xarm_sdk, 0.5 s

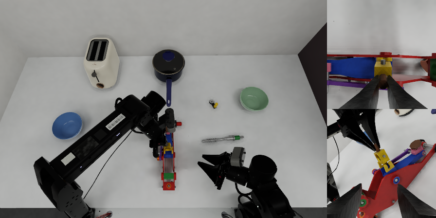R 178 -131 154, 42 86 -28, 64 -50 -58, 42. L 244 -1 140, -21 -44 -87, -97 -2 25, 9. Camera 56 -1 805, 44 1 -90, 0 -100 -1
right.set_servo_cartesian([178.0, -131.1, 154.5, -115.4, -49.8, -6.0])
right.set_gripper_position(404)
left.set_servo_cartesian([243.8, -1.1, 140.0, 164.2, -24.9, -81.9])
left.set_gripper_position(83)

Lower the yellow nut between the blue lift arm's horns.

right.set_servo_cartesian([178.0, -131.1, 154.2, -115.4, -49.8, -6.0])
right.set_gripper_position(413)
left.set_servo_cartesian([242.6, -1.2, 141.0, 164.6, -22.9, -83.1])
left.set_gripper_position(0)
